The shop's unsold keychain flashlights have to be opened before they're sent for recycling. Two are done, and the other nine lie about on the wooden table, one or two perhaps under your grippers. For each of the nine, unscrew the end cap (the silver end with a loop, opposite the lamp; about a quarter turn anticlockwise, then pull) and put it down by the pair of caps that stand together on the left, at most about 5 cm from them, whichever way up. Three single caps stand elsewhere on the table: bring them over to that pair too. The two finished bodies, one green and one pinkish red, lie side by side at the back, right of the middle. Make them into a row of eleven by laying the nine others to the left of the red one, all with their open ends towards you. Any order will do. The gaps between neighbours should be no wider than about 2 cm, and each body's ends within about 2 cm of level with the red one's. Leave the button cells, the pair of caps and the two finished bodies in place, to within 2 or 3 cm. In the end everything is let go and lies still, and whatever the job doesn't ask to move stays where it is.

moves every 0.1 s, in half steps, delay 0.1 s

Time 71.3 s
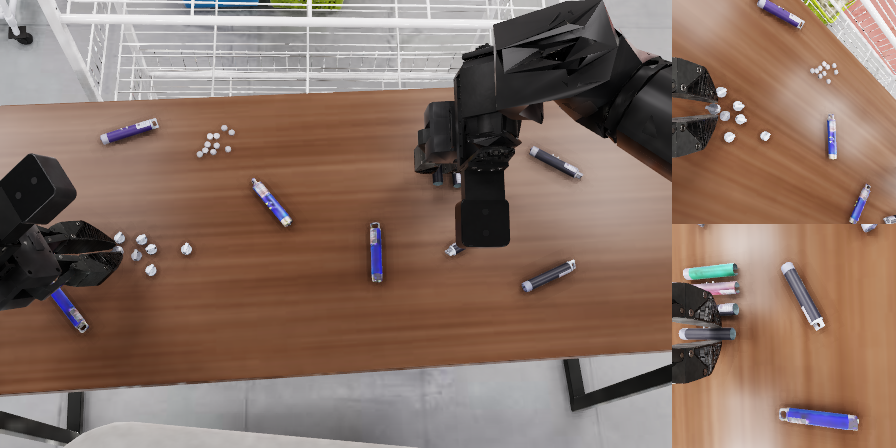C570 R542712346499599517400500496012e591612282 L447709316542585532558502419012e387638224

L498508498494498505490
R502504500 L500508500494498505490
L500512502494498505490
L504514500
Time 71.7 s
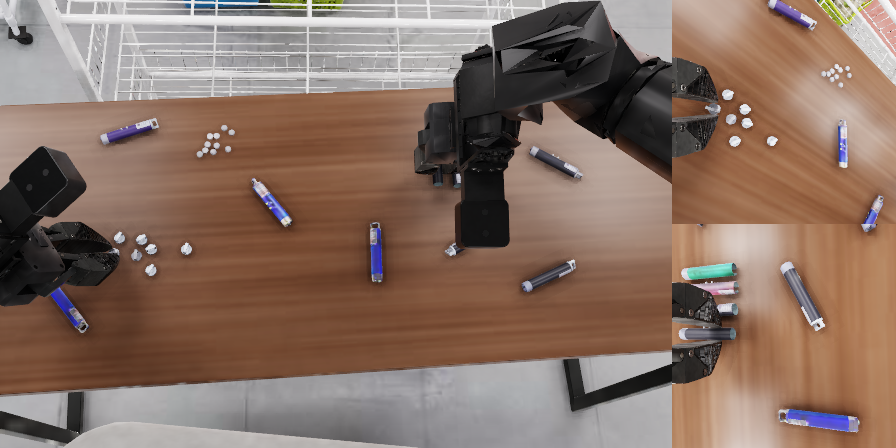C570 R542713347499599517400500496012e591612282 L447711316538588529560500420012e388639227

L502512500
R500500500500500500514 L502506500500500500514
R500500500500500500506
hold
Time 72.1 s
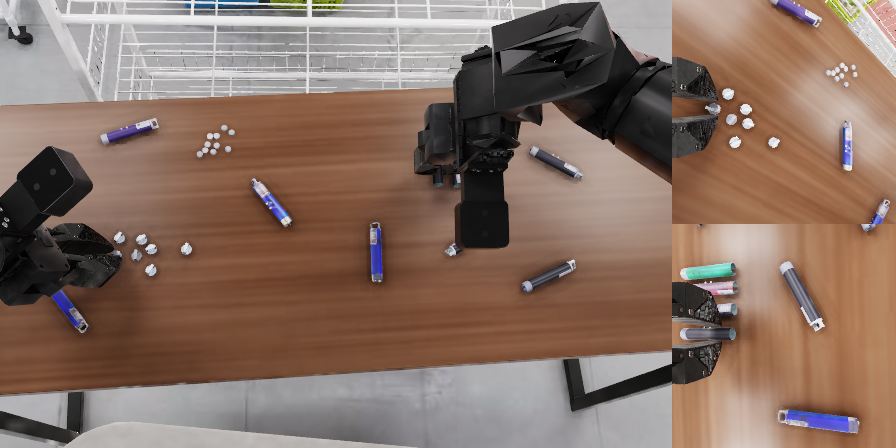C570 R542713347499599517400500497018e591612282 L447713316538588528560500420020e389640228

L502500498500500500493
L502500498500500500489
L502500500500500500491
hold
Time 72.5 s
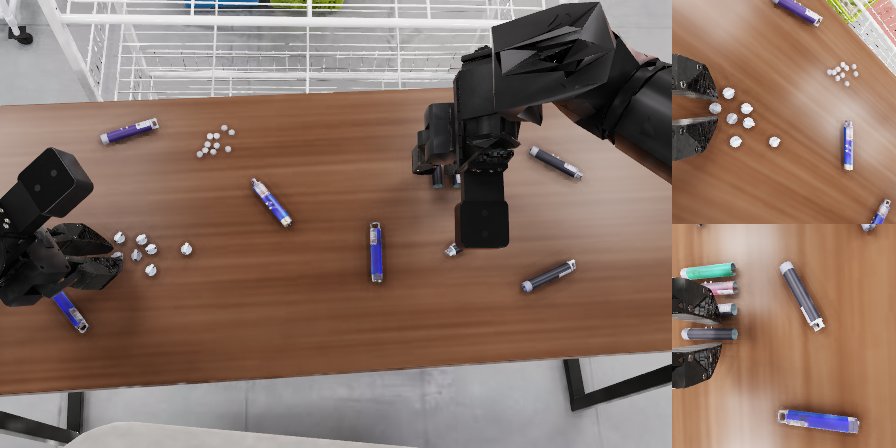C570 R542713347499599517400500497018e591612282 L447713315537588528560500420014e389640228

hold
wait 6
R500484498 L498486498
R502470498 L496470496
R516460502500492500509 L504460498506510499500
